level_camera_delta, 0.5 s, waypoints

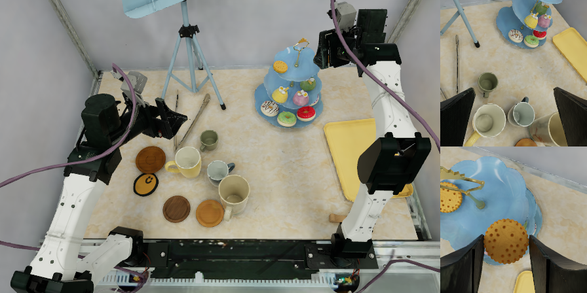R 288 667 685, -30 54 78, 94 3 34, 47. L -148 625 452, 63 25 74, 77 -37 -53, 89. Camera 950, -3 87 49, 100 4 0

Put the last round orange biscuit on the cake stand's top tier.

R489510516505491500495 L500500500
